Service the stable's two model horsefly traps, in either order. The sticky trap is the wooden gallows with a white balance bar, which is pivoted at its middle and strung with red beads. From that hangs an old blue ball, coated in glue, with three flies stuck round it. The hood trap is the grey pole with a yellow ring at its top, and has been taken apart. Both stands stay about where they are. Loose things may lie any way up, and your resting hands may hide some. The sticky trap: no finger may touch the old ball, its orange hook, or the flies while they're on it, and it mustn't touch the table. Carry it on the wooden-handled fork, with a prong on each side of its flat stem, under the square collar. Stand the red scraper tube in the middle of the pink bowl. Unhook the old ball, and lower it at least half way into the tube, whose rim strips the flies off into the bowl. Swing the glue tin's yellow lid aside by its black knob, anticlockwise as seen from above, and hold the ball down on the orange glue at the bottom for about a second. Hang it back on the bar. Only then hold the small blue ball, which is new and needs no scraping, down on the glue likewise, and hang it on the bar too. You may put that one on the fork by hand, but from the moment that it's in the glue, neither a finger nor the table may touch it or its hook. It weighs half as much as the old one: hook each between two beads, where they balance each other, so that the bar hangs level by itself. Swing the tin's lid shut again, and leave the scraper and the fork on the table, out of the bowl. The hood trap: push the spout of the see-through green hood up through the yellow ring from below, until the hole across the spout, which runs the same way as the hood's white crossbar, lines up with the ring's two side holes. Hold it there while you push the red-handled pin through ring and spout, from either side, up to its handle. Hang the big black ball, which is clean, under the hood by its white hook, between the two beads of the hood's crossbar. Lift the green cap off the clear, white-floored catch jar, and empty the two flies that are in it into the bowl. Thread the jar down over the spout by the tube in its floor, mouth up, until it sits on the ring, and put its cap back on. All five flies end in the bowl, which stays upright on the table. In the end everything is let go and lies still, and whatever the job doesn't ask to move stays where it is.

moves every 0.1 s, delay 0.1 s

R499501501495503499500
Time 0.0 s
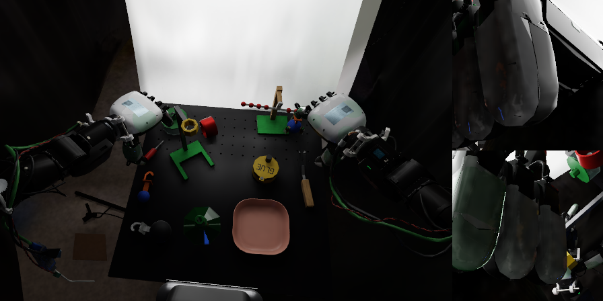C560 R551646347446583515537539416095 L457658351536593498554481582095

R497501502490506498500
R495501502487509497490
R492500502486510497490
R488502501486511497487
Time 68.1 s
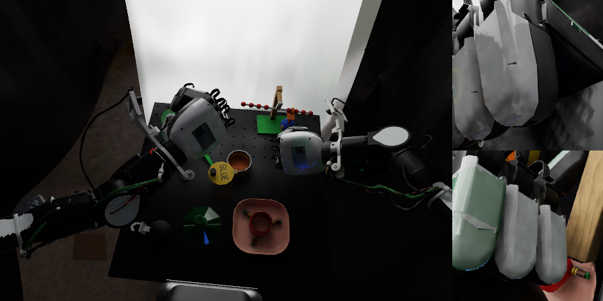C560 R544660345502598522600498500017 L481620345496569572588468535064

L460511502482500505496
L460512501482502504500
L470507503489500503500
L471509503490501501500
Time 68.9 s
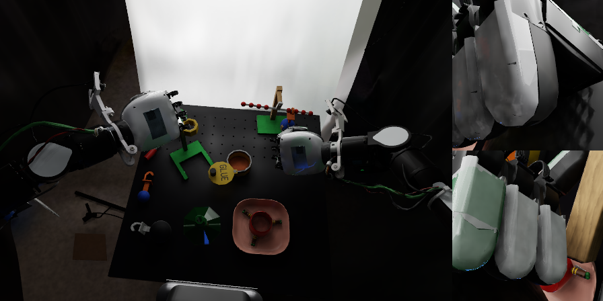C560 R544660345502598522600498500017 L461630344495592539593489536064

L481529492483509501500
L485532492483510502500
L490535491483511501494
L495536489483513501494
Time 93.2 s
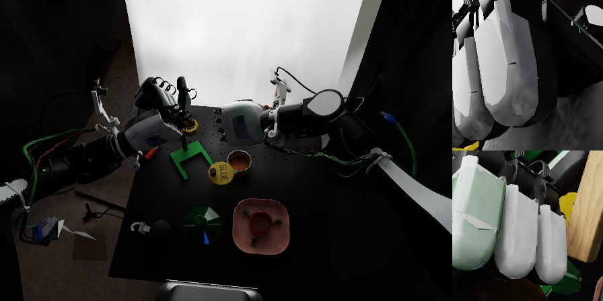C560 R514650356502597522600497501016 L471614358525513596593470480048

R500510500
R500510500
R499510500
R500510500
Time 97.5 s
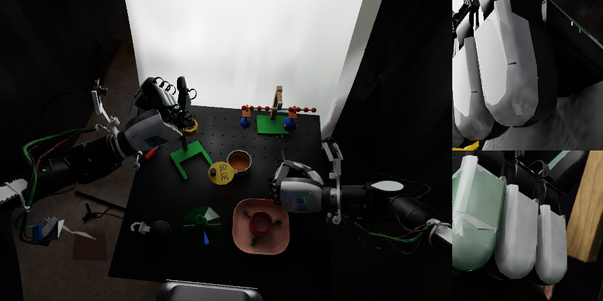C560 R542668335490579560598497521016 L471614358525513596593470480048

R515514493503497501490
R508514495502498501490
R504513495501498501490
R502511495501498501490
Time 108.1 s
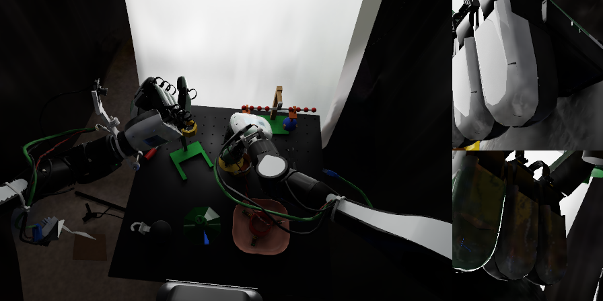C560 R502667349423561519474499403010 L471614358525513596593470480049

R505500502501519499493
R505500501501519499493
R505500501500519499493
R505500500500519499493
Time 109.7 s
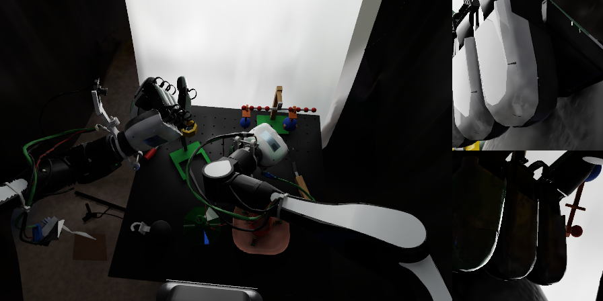C560 R514667350462561569412500452017 L471614358525513596593470480049

R496500499500499500511
R496500499500499500508
R496500499500499500506
R496500499500499500505
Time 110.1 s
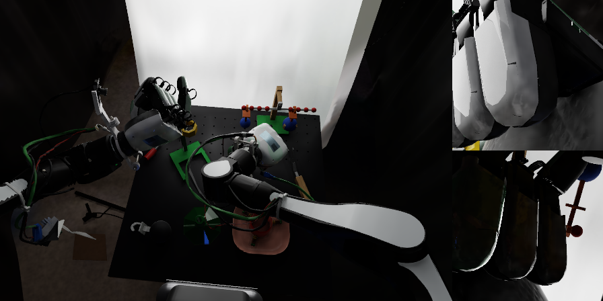C560 R514667350462561569413500452023 L471614358525513596593470480049

R497500500500499500505
R499500500500500500505
R500500500500500500505
R500500500500500500505
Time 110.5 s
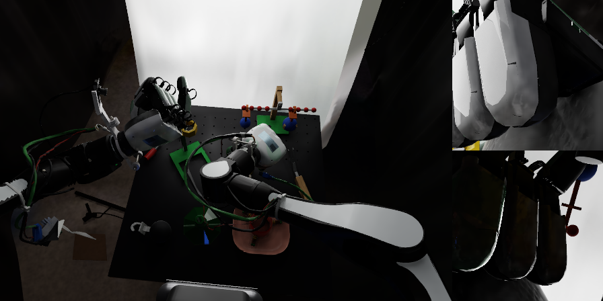C560 R513667349461561569413500451024 L471614358525513596593470480049

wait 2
R501489500
R502478499
R505476492499496499508
R511480486498492498508
R518492476497490497515
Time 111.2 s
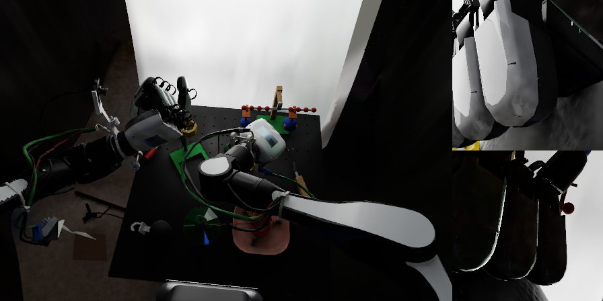C560 R512660347459563566415500447026 L471614358525513596593470480049

R522501470496488496514
R520505472496489496511
R521506471496490496516
R521505468496488495514
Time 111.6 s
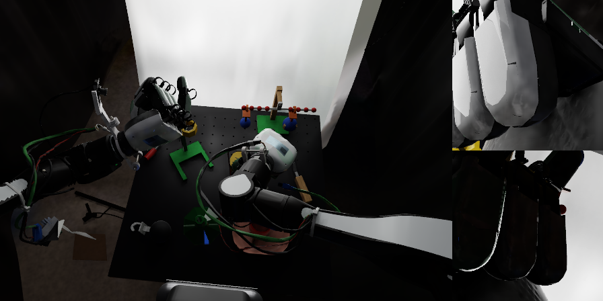C560 R516660336452569555425501434035 L471614358525513596593470480049

R519505470496489495511
R520505470496490495516
R520505467496488495515
R519505469496489495512
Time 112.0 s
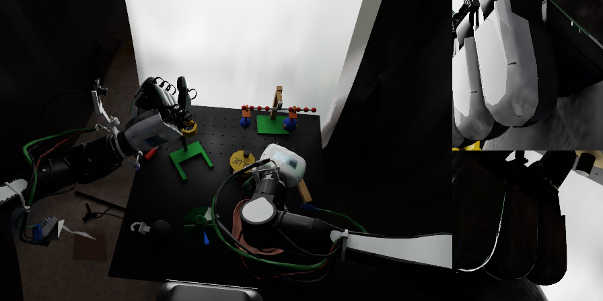C560 R521662325449575543438502422046 L471614358525513596593470480049

R521505468495490494517
R520505469496490494515
R517505471496491496511
R513503480497494497508
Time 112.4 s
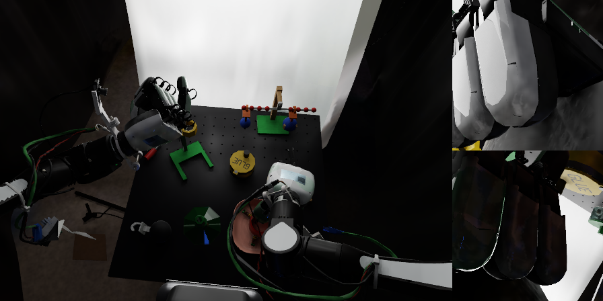C560 R527664311449581528453501412059 L471614358525513596593470480049

R512504485498495497514
R510506487498495497513
R509507486497496497511
R508506489498496497508
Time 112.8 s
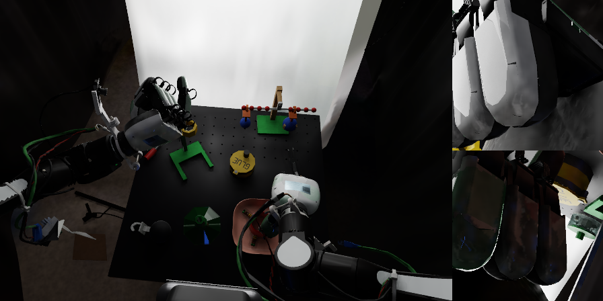C560 R529666307450583523459500409066 L471614358525513596593470480049

R506505491499497498506
R506504492499497498505
R505504493499498498505
R505503493499498498505
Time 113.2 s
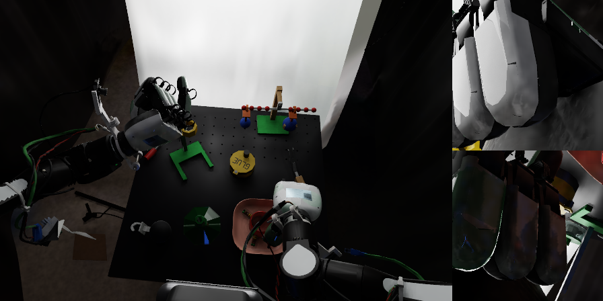C560 R531668303451585519463500407069 L471614358525513596593470480049

R505504493499497498500
R504503495
R504501497
R503500499
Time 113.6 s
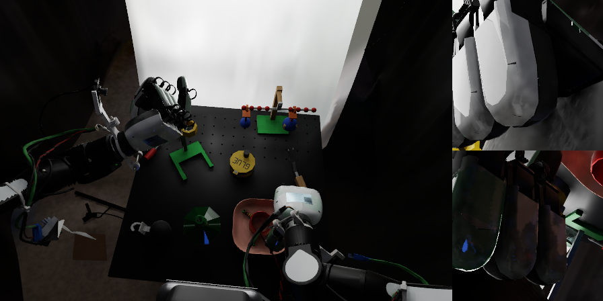C560 R531669301452586517466499406069 L471614358525513596593470480049

hold
hold
hold
hold
hold
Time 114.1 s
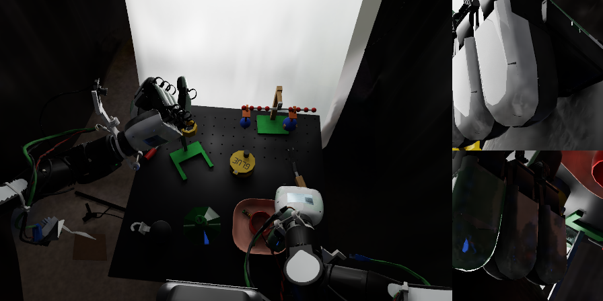C560 R532669301452586517466500406069 L471614358525513596593470480049

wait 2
R494504502
R489508504
R485510504
R484510503
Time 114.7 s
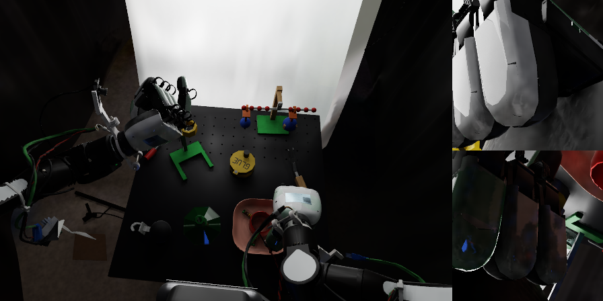C560 R530671302452586517465500406069 L471614358525513596593470480049

R486509503
R488507502
R492505501
R493504501
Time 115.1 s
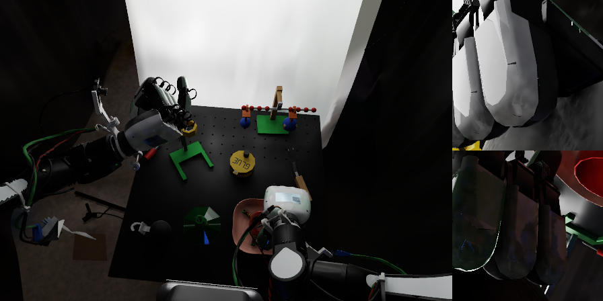C560 R526673303452586517466499406069 L471614358525513596593470480049

R493505502
R492505502
R491505502
R494504501
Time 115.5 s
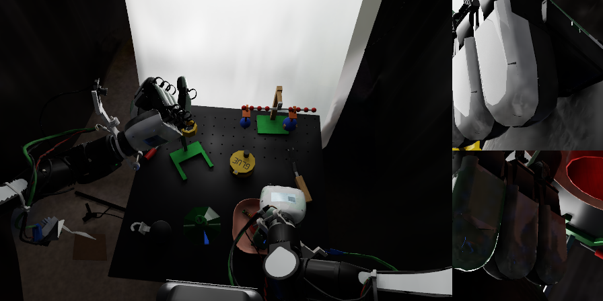C560 R525674304452586517466499406069 L471614358525513596593470480049

R496502500500500500460
R498501500500500500460
R499500500500500500460
R499500500500500500460
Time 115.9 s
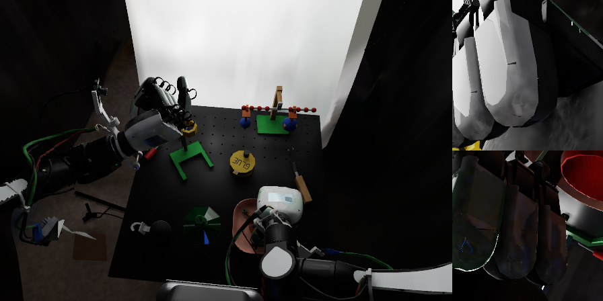C560 R524675304452586517466499406053 L471614358525513596593470480049

R499500500500500500460
R499500500500500500460
hold
hold
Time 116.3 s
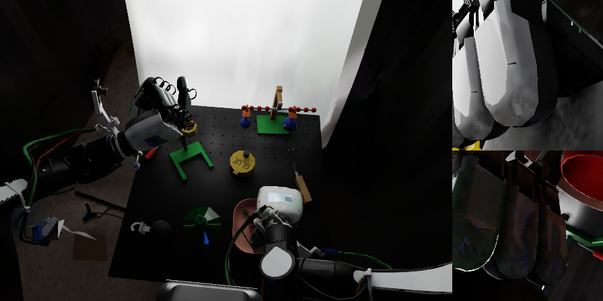C560 R524675304452586517466500406053 L471614358525513596593470480049

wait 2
R500489501
R501477501
R506471497
R513471492
R524484483
